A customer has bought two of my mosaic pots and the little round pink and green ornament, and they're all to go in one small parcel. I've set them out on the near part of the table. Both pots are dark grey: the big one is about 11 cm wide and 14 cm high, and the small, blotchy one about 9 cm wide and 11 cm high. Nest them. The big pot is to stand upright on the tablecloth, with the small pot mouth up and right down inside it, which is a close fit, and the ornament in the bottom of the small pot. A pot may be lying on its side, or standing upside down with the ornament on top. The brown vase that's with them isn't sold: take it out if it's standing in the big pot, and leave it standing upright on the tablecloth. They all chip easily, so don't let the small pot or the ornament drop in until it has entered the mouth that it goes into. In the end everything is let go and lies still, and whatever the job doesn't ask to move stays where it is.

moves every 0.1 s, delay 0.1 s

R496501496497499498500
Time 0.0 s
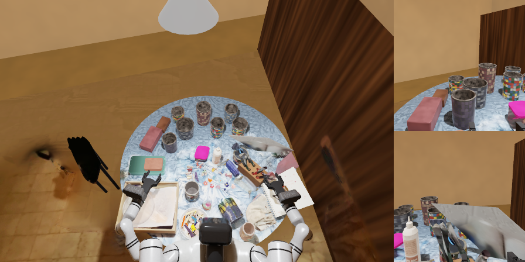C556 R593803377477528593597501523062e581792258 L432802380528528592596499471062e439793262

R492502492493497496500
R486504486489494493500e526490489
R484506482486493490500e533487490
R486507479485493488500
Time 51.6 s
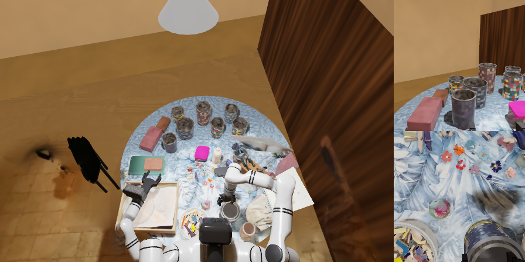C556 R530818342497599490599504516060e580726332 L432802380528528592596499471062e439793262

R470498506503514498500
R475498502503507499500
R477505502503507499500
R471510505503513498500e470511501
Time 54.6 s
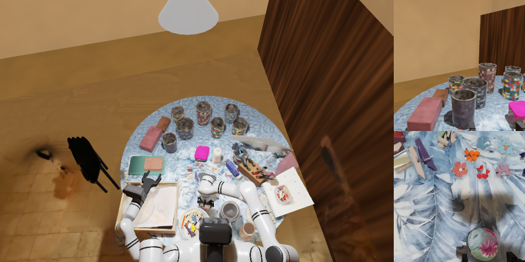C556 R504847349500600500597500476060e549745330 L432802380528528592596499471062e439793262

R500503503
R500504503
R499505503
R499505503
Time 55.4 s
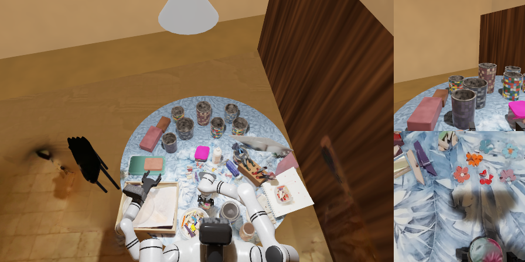C556 R504851352500600500597500476060e547748328 L432802380528528592596499471062e439793262

R499507498
R500507499
R500507500
R500507500e494501498
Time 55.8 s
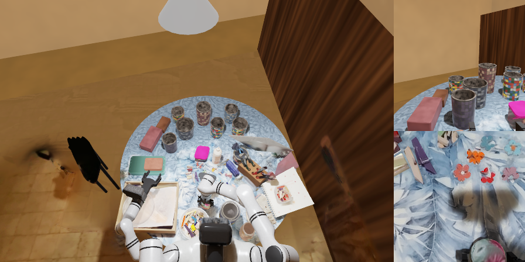C556 R504853352500600500597500476060e546749327 L432802380528528592596499471062e439793262

R500507499
R498506499
R499504499
hold
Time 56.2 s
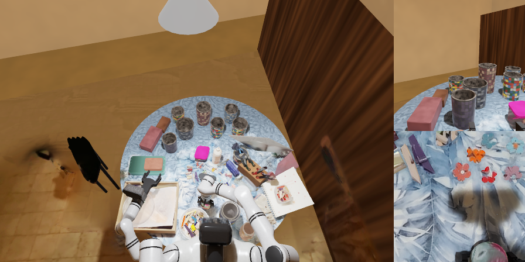C556 R504856352500600500597500476060e545750327 L432802380528528592596499471062e439793262

hold
hold
R500500500500500500460
R500500500500500500460
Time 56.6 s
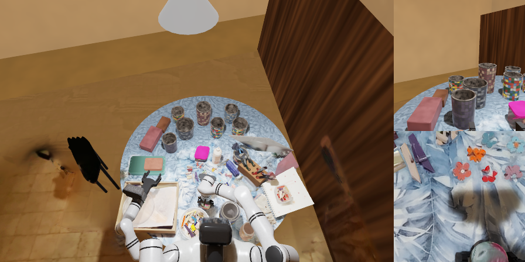C556 R504856352500600500597500476059e545750327 L432802380528528592596499471062e439793262

R500500500500500500460
R500500500500500500460
R500500500500500500460
R501486499
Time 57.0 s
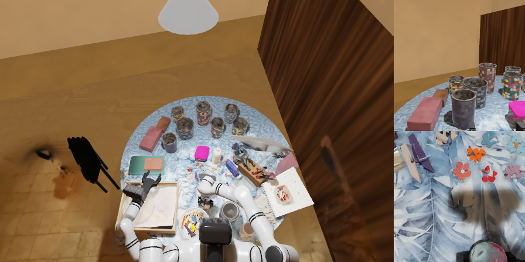C556 R504856352500600500597500476057e545750327 L432802380528528592596499471062e439793262

R502472499500502499490
R510458500502507498490
R515451497504511498490
R521449496505512497490
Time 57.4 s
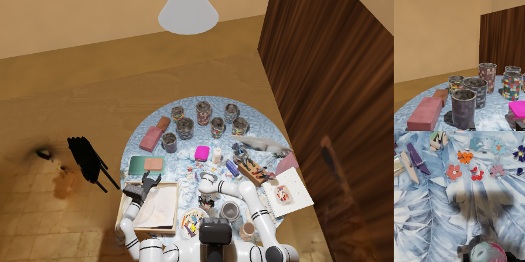C556 R506845348501600500595499468057e550742330 L432802380528528592596499471062e439793262

R523450498506513496490
R522452496506515496490
R522454494506515496490
R523464493506515497490e515477500
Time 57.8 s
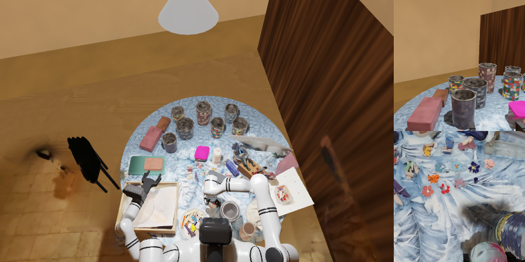C556 R515825345507600506585497448057e558727333 L432802380528528592596499471062e439793262

R523472492506515497490e514484499
R525483492505516496490
R522490493505515496490
R514495495503508498490
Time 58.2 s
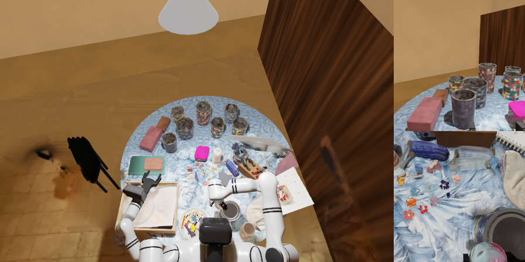C556 R524816340514598510570497429057e563720333 L432802380528528592596499471062e439793262

R511498496502506498490
R512500496503508498490
R512501495503507498490
R509500498502506498490
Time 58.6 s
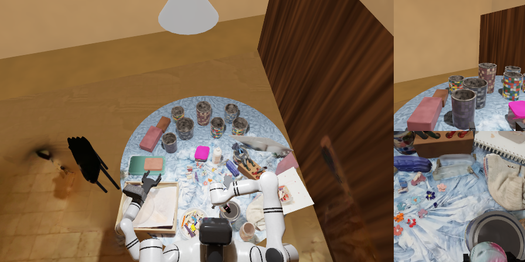C556 R529816337518598512561498421057e564719333 L432802380528528592596499471062e439793262

R507499500502504499490
R506500499502504499490
R506500498502504499490
R506500498502504499490
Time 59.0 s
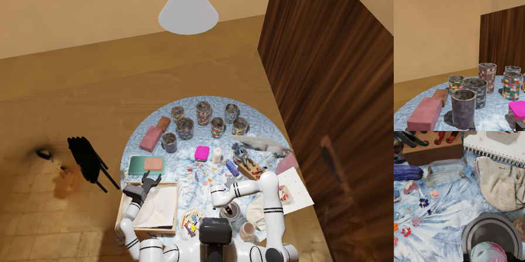C556 R532816336521597512555499417057e564719333 L432802380528528592596499471062e439793262

R507500498501504499490
R505499500
R503499501
hold
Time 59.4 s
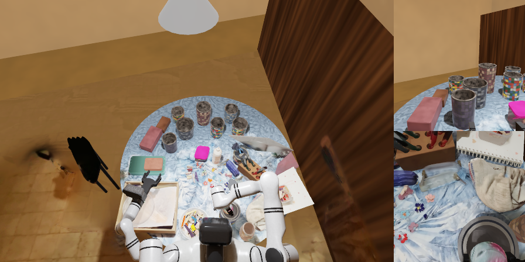C556 R533817335522597513552499414057e564719333 L432802380528528592596499471062e439793262

hold
hold
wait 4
R502502500
R504504500
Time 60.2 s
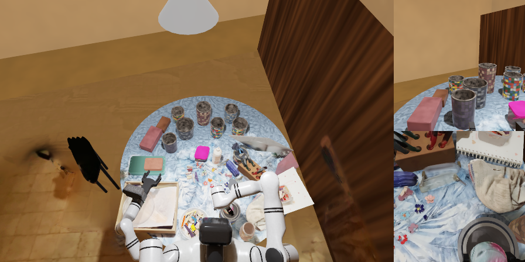C556 R534816336522597513552499414057e565719333 L432802380528528592596499471062e439793262

R504504500
R503504500
R503505501
R503505501
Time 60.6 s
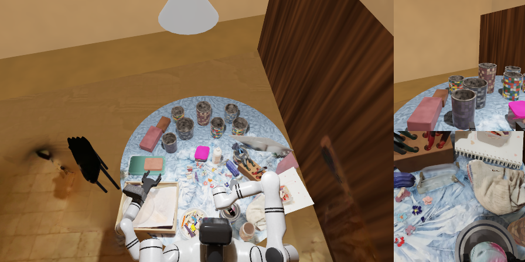C556 R536818335522597513552499414057e566719333 L432802380528528592596499471062e439793262

R503505500
R503506500
R502505501
R501506500
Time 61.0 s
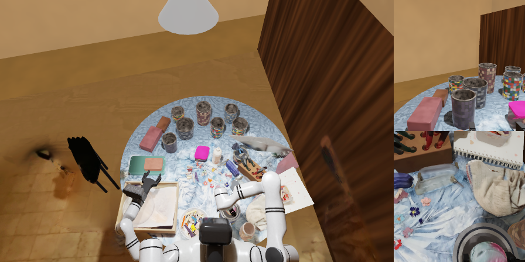C556 R537820335522597513551499414057e567721333 L432802380528528592596499471062e439793262

R500507500
R499507499
R499506500
R499507500
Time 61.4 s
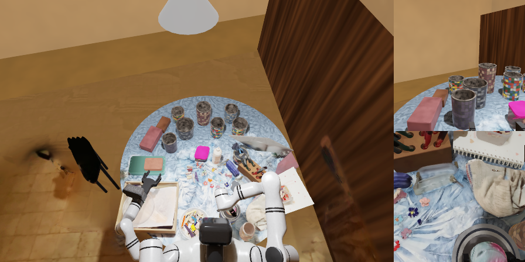C556 R538822335522597513552499414057e567722333 L432802380528528592596499471062e439793262

R498507500
R498506500
R498506500
R499506500
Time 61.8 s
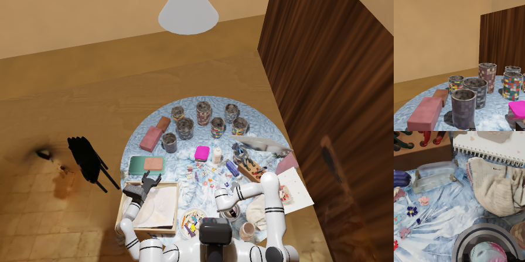C556 R538825335522597513552499414057e567724333 L432802380528528592596499471062e439793262

R498507500
R498508500
R498505500
R499502500
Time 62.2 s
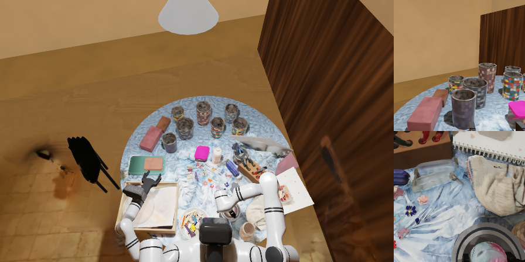C556 R538827335522597513552499414057e567725333 L432802380528528592596499471062e439793262

Re500505500
Re500505500
hold
hold
